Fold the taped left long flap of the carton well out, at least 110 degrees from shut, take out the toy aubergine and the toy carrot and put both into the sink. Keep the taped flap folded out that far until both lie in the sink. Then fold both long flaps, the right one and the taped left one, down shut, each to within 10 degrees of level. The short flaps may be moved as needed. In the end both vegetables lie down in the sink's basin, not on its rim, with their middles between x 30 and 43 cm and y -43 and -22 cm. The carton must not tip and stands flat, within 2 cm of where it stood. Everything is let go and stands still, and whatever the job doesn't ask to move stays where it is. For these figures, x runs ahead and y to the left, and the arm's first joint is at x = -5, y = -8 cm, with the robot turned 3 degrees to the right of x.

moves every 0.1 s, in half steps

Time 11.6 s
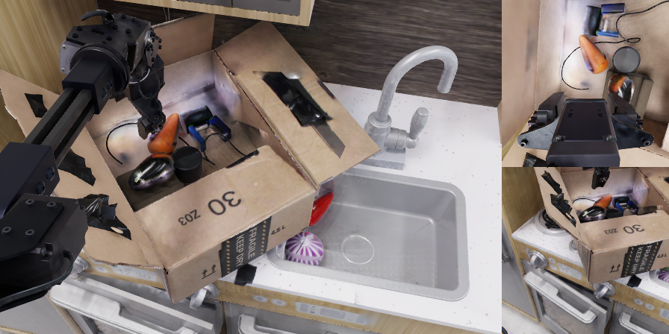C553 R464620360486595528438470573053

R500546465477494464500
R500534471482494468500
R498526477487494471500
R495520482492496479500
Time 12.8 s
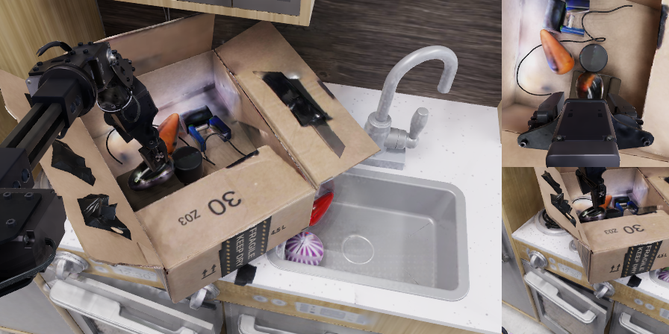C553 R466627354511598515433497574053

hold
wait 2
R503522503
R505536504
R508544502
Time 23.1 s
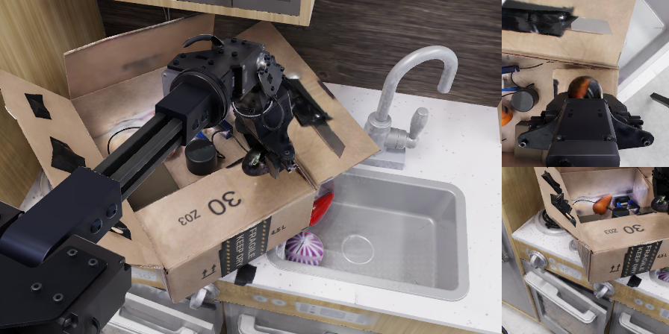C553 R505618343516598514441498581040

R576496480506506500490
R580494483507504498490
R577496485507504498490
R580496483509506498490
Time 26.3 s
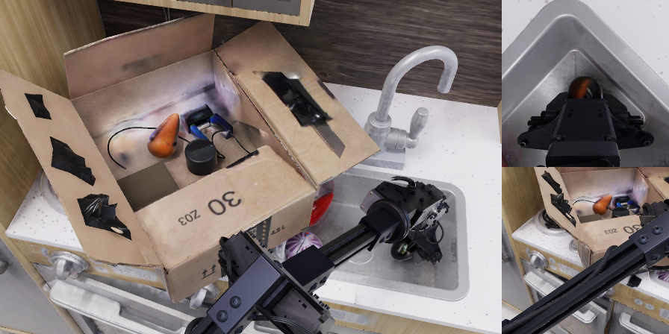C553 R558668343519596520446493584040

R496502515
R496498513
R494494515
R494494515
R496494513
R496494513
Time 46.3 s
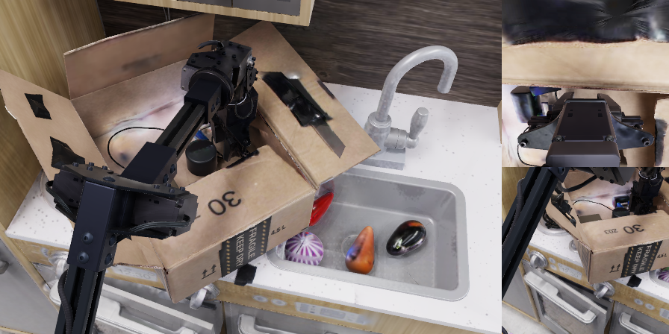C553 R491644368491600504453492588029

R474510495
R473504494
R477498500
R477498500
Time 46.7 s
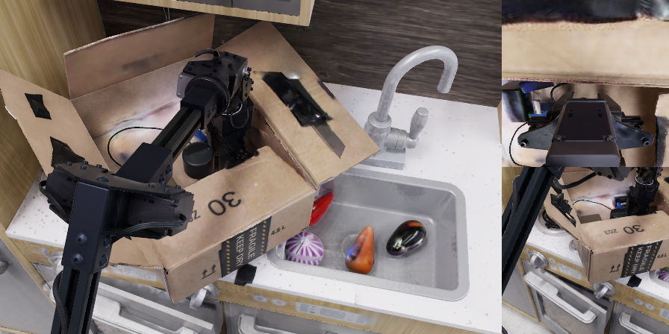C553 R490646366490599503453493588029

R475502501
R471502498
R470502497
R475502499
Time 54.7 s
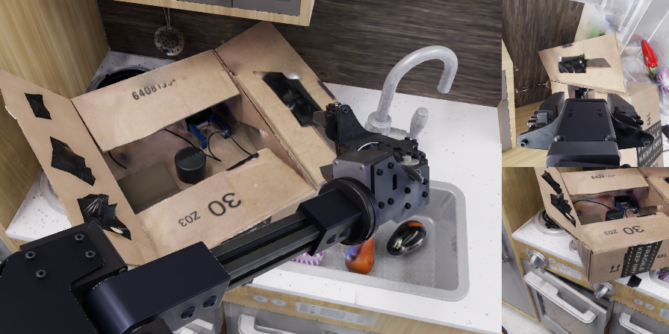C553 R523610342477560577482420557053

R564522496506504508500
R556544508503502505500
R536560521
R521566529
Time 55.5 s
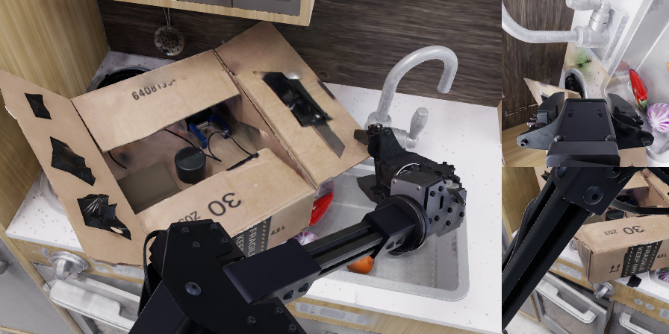C553 R535625350477558578484418556053

R477476545
R479452521
R479438500
R474426490
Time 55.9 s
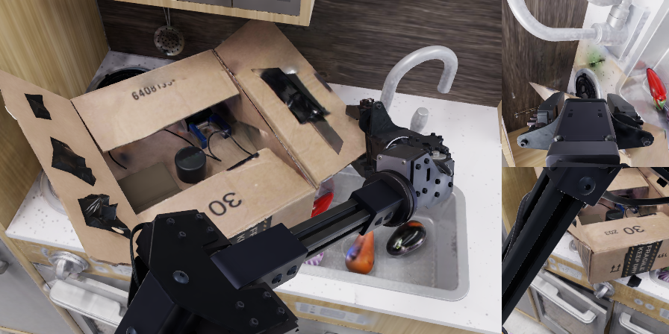C553 R532618355478556580486417554053

R457430481
R443438475
R433458474
R425466478
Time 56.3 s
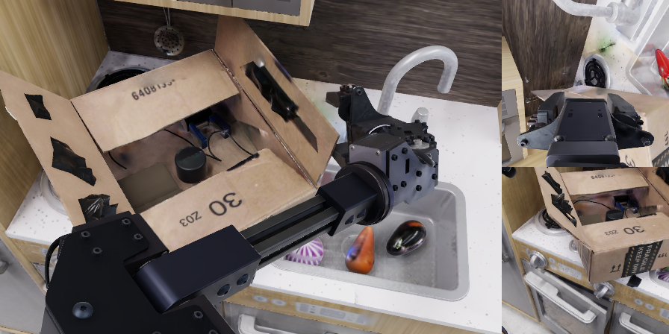C553 R523610349477557579486418555053

R420480483
R419492485
R423510486
R432520489
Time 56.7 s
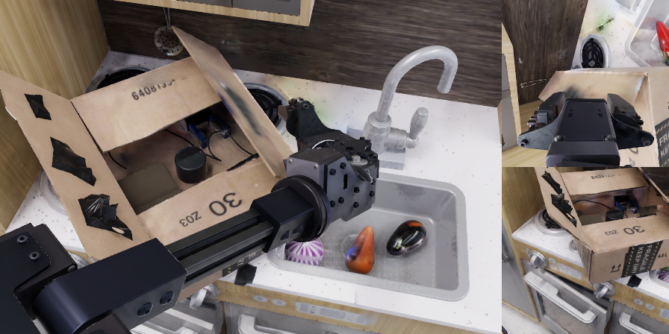C553 R510611344477557579485418556053

R454516495
R464516496
R470520496
R470522496
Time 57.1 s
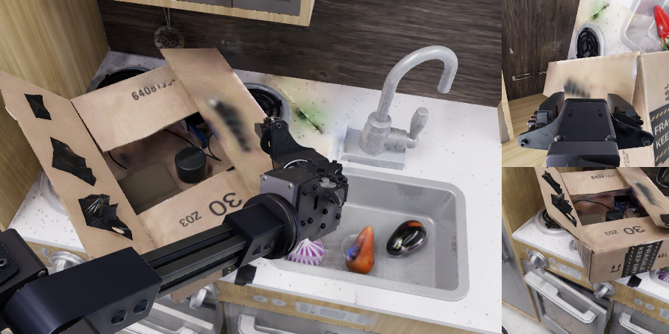C553 R504616343477557579485418555053

R475516499
R479510500
R482508499
R484508499
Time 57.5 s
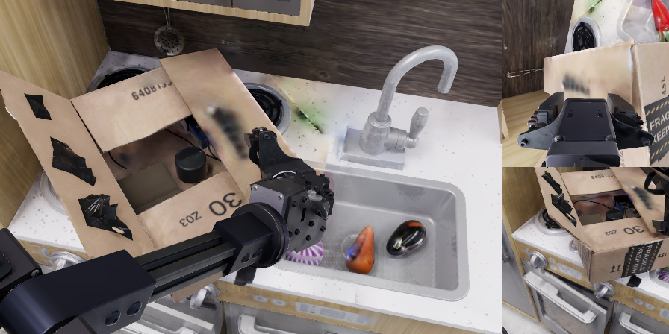C553 R502619342477557579485418555053

R484508499
R484510497
R484510497
R487506501
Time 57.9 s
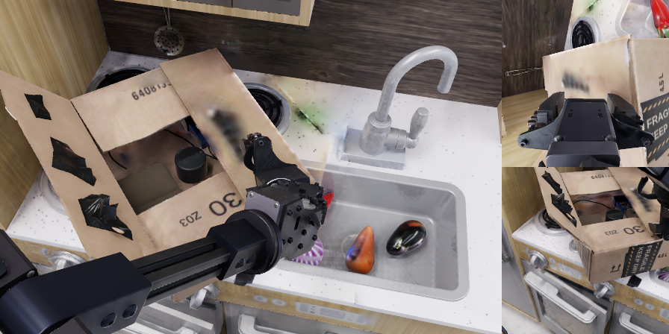C553 R501620341477556579485417554053

R487504502
R489502501
R489502501
R491502502
R491502504
R493500502
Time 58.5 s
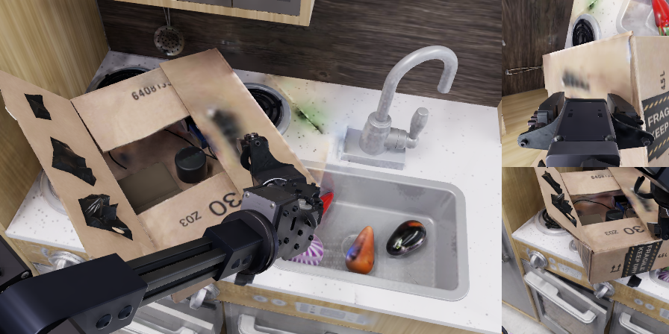C553 R500620341477556579484417554053

R494500500
hold
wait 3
R491458495486496492500
R484414491473492484500
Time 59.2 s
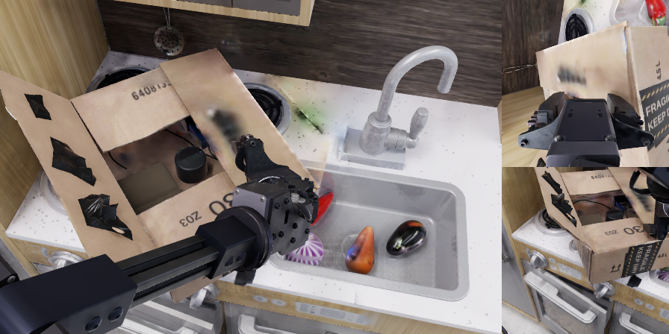C553 R498619339476564573485423562053

R462404495474486476500
R446414499479486477500
R428444496478484483500
R423460499480484484500
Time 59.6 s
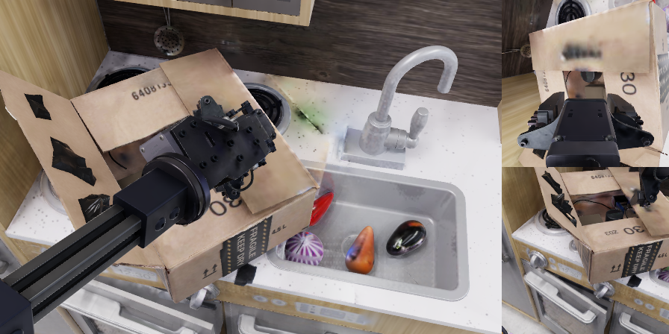C553 R490608338481578560473437573053

R421468498481486486500
R420470498481486486500
R420470496479486486500
R418470495479486486500
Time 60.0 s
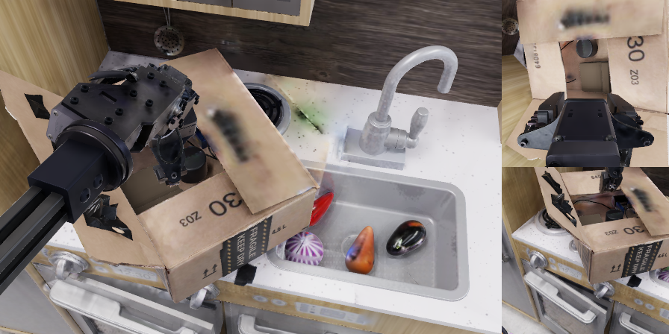C553 R474604336485589544463454581053

R420472496481486486500
R420474496481486486500
R420476496479488488500
R423476494479488488500
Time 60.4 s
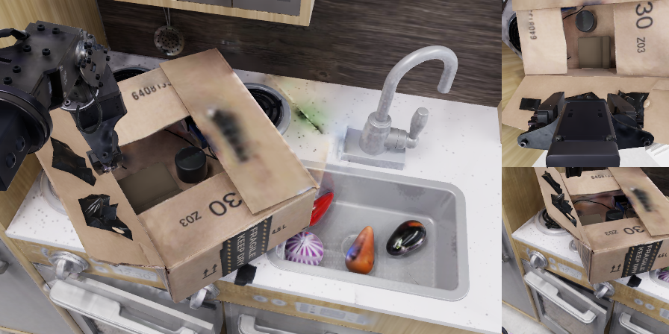C553 R460599334490595530454469583053

R423482492482488489500
R424488488484490489500
R424494482492492493500
R425498478497496497500
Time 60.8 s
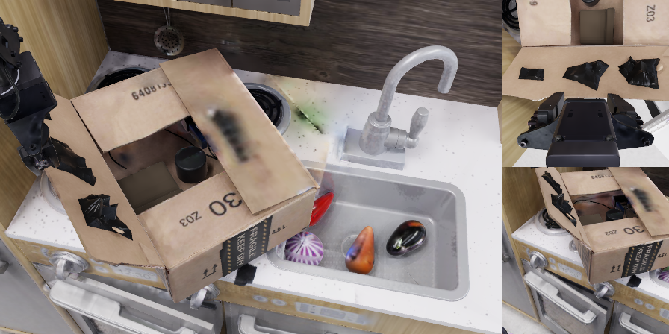C553 R445597332493597522450478584053

R441518481
R456536485
R488552497
R514556508
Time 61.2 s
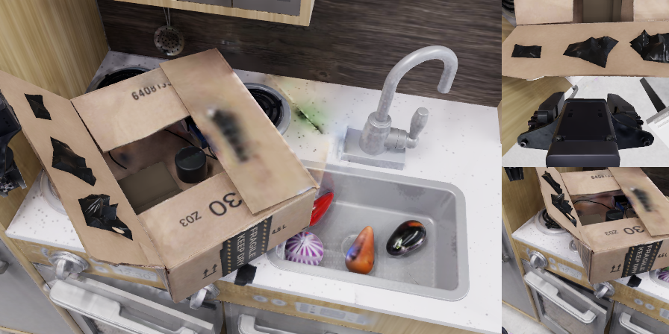C553 R438604330492597522449477583053

R545524523
R563494535
R576480541501506498500
R577482543501508498500
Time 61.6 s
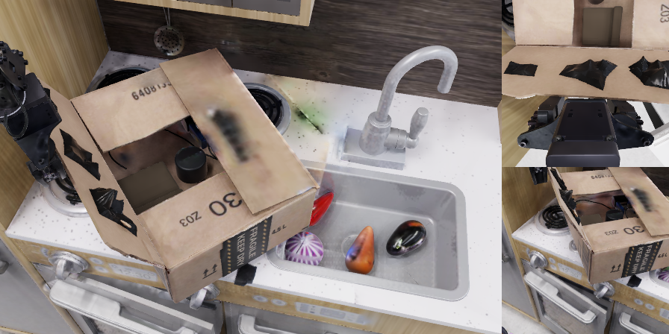C553 R447605336495597522446479581053

R580486542498508499500
R580498542498508501500
R580510540498508501500
R575524536498508499500
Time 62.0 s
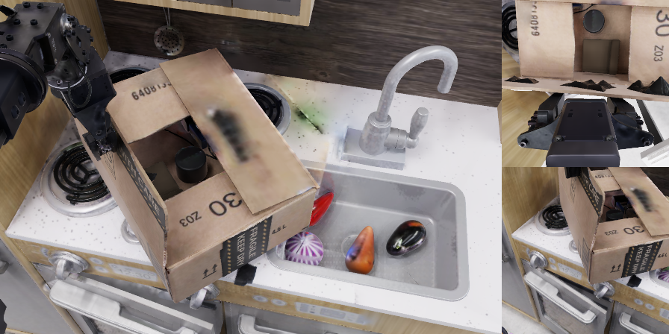C553 R459606343496597522446479582053

R573532536498508499500
R566544532498506501500
R558546529
R543532519499506502500
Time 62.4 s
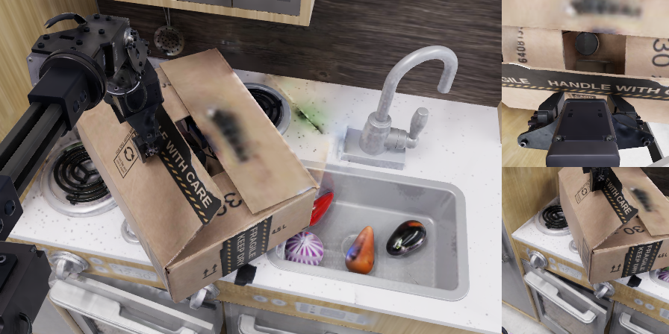C553 R468614348496598519447481583053

R532526513
R525526514
R523528513
R521522508
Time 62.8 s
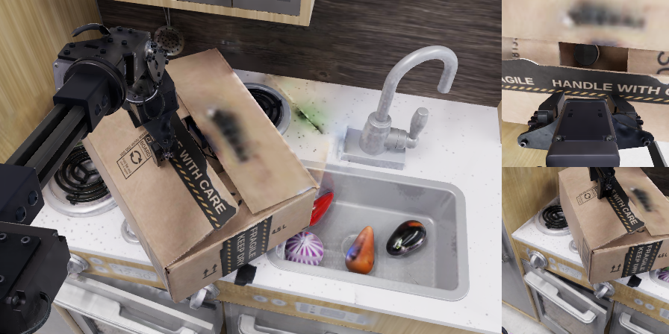C553 R471618350496598521447480583053

R517518505
R515514504
R513514504
R513512504
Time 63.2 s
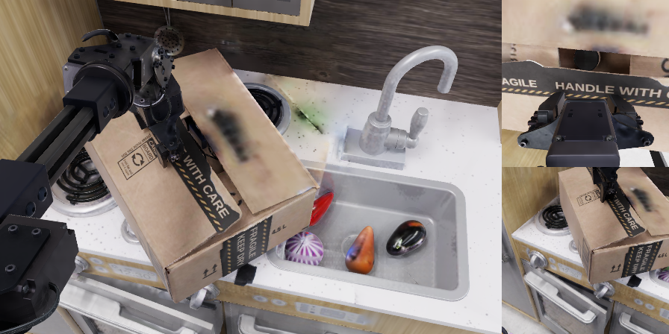C553 R472621352496597522448479583053

R513514504
R512516501
R513512499
R511506499
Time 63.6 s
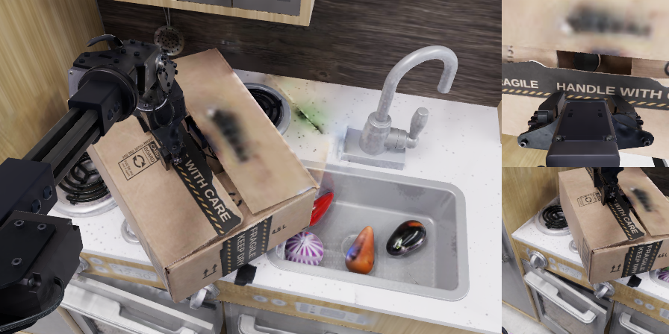C553 R472623352496597522448479582053

R513504499
R510504501
R510504501
R510502501
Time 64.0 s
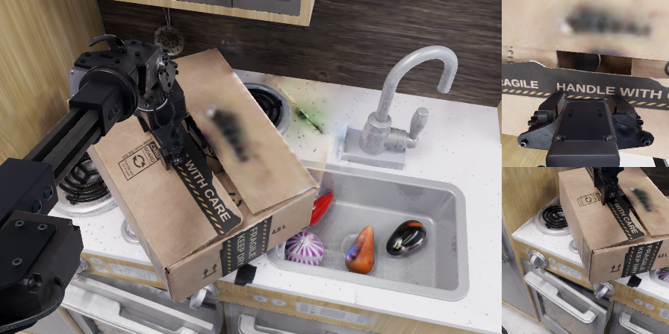C553 R473623352495597522448479583053

R508502500
R506502500
R506500500
R506500500
R504500499
R504500501
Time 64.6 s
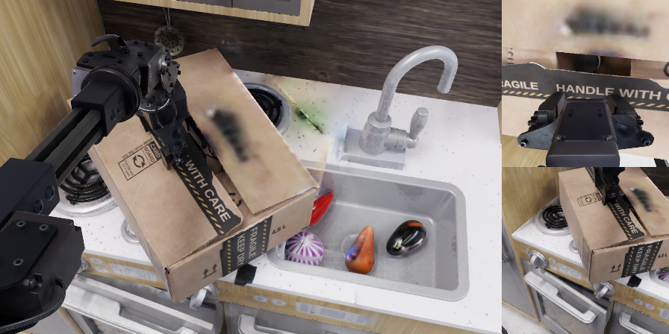C553 R473622352495597523448478583053

hold
hold
hold
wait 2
R496464493
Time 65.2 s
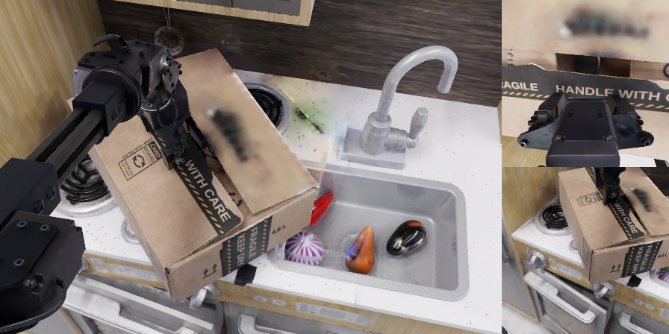C553 R473622352495597522449478583053

R496426484
R493402479
R490386485
R488418492507498498500
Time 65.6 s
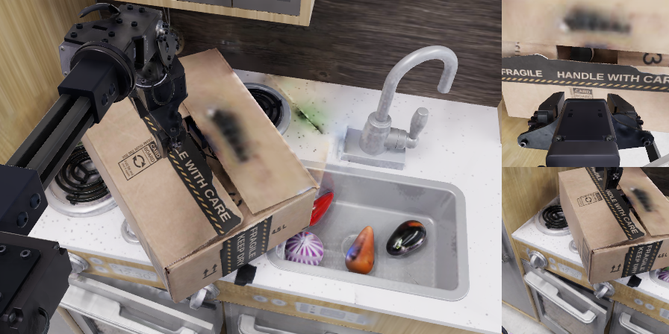C553 R474610349494598519448480583053

R490460497
R490484497
R490488497
R488488497
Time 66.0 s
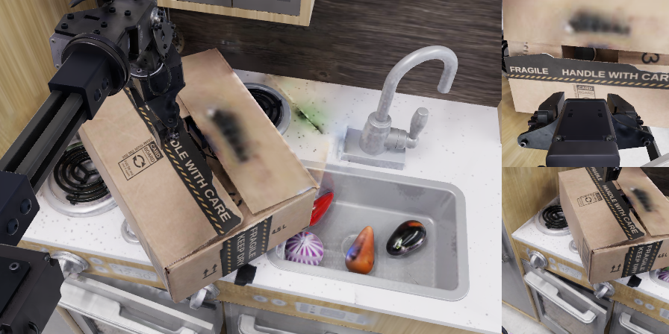C553 R473607348494598521448479583053

R492492498
R494494500
R496496501
R496496499
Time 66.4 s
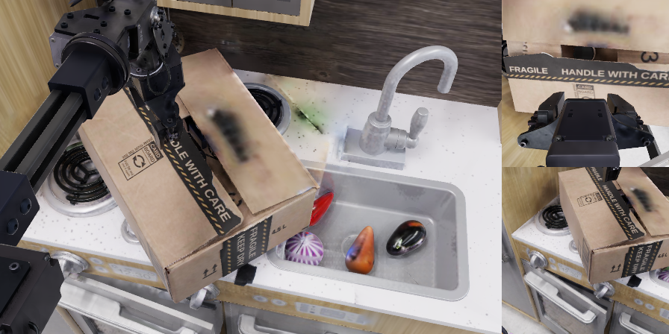C553 R473607348494598521449479583053

R498496499
hold
hold
hold
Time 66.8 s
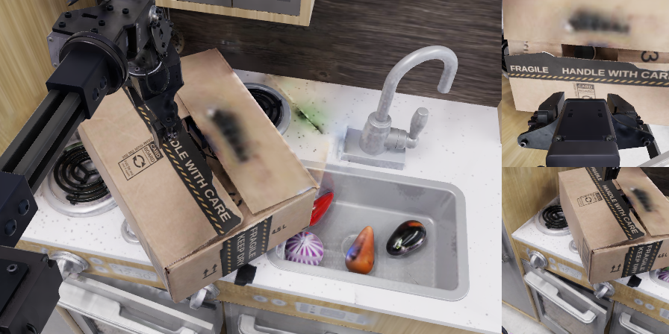C553 R473607348494598521449479583053

hold
hold
hold
hold
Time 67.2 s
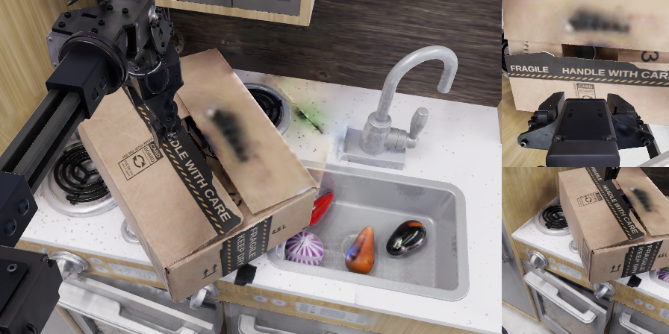C553 R473607348494598521449479583053

hold
hold
hold
hold
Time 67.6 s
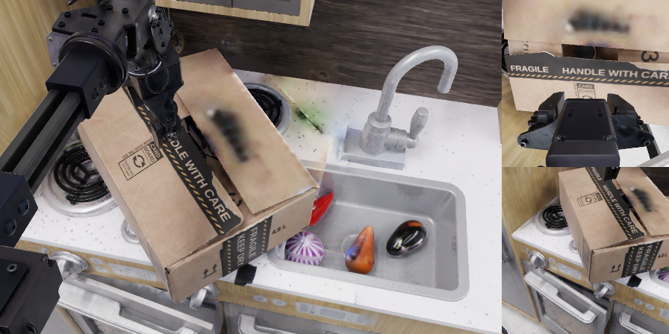C553 R473607348494598521449479583053

done
